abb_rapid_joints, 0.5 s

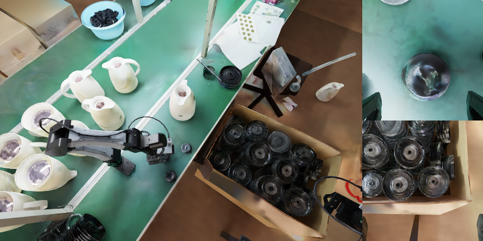R joints -13 76 98 -84 -5 -12, 270 -447 308, 47 -1 -88, 0 -100 2, 98. L joints -52 65 35 -40 1 1, 144 213 62, 21 -28 -94, -80 -61 0, 78. Camera -5 2 959, 36 22 -90, 53 -85 0
T_ROB_R: MoveAbsJ [-13.2,76.0,98.2,-84.5,-5.4,-12.3], vmax, fine, tool0;
T_ROB_R: g_MoveTo 98.2;
T_ROB_L: MoveAbsJ [-51.8,65.0,35.3,-39.8,0.6,0.7], vmax, fine, tool0;
T_ROB_L: g_MoveTo 77.5;

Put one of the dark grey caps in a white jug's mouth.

T_ROB_L: MoveAbsJ [-52.3,68.0,31.9,-33.4,0.3,-0.5], vmax, fine, tool0;
T_ROB_L: g_MoveTo 77.6;
